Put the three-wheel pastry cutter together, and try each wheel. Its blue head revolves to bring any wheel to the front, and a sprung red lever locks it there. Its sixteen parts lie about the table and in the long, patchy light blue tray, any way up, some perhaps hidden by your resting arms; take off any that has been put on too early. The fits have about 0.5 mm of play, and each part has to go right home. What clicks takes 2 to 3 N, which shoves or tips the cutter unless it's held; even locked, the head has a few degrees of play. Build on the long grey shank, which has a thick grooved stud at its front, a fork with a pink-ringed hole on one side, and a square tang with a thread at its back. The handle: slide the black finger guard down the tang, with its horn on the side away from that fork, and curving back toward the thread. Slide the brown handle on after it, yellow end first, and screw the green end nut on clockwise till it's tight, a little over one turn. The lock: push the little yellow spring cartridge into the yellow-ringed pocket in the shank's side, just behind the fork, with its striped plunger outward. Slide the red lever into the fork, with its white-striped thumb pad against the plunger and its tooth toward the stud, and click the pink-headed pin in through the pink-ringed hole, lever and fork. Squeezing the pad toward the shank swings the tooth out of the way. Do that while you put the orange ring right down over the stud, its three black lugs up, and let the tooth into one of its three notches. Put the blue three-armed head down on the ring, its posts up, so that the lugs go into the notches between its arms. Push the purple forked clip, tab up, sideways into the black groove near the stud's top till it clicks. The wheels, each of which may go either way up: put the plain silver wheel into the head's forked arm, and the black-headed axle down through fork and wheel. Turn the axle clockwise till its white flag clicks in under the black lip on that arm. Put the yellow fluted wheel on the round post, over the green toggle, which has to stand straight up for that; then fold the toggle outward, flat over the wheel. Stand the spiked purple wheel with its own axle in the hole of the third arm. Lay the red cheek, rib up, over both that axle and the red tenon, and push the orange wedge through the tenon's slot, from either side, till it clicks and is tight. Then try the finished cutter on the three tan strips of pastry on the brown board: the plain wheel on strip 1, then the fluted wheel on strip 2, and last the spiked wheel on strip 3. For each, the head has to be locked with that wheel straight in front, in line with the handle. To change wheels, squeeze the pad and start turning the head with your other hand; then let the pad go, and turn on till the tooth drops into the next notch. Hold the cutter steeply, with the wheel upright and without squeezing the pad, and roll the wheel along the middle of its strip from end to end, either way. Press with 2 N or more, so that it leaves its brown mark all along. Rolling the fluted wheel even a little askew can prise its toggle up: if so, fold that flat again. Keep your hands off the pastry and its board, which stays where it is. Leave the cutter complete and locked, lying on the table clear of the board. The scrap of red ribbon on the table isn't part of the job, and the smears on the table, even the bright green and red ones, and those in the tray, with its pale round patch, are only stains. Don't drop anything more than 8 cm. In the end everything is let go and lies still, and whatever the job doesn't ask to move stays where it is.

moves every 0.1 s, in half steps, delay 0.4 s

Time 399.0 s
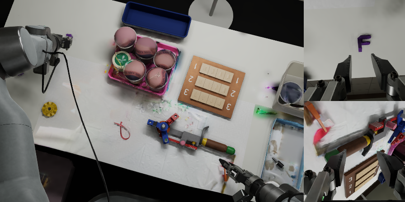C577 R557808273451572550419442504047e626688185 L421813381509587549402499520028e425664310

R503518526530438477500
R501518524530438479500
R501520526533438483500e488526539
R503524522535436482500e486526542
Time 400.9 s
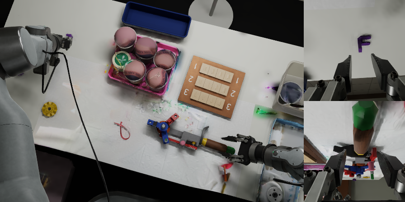C577 R554817286433571524467500406047e622698209 L420814382509587549402499520028e425666310

R492516500 L503512516
R488514502 L505514513
R488512502 L505512513
R492512502500498498500e498494527 L506512511
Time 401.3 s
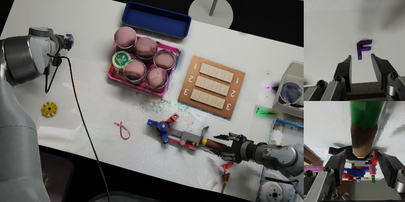C577 R549821287433570523467500405047e620700213 L421820384508586551402498520028e427673308

R492512500e498490531 L504510511
R494510501 L504508509
R495508503 L504506509
R498504500500500500460 L506504507502500500472
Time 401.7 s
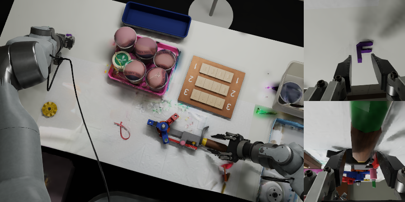C577 R547824288433571523468500405047e619700217 L421822386508586551402498520028e428677307

R500502500500500500460e502494508 L505502505502500500472
R502500500500500500464e502494508 L503500503502500500481
R502500500500500500473 L503498503502500500495
R502502500500500500473 L503498503500500500495
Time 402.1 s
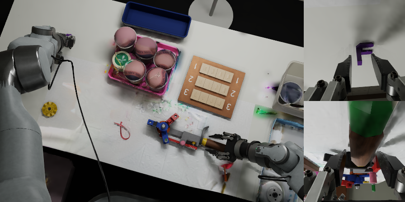C577 R545825288433571522469500405037e619700220 L421824387508586551402497520019e428680306

R502500500500500500473 L502498502500500500495
R502500500 L503498503
R500500498 L503498503
R500500498
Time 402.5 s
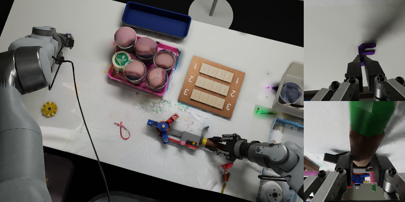C577 R545825288433571522469500405028e619699221 L421824387508586551402497520006e428680306

R502500500
R502500500
R500500498
R500500498
R502500500
R502500500
R500500498 L501462496
R500500498 L501424487
R502500500 L507408454
R502500500 L513416416
R502500498 L526430380493500497495
